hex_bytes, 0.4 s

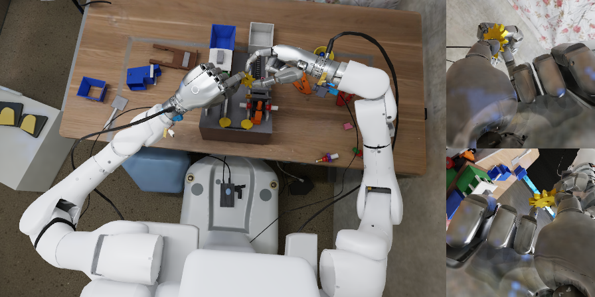R 77 670 329, -79 49 -37, 33 -18 -93, 34, tips -63 -139 237, -60 -183 237, -29 -143 139, -8 -144 134, 11 -149 126. L 47 664 318, 68 45 58, 26 -89 38, 4, tips -58 159 216, -58 173 218, -33 153 124, -12 156 120, 8 161 112. Camera 1037, 0 98 20, 100 0 0

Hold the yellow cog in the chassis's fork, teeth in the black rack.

8047FF7FA8007F07F26227BE8848107BF7548118008008008008008008008008007F48007FE800800800FFF800800800800800800800800800800800800800800800
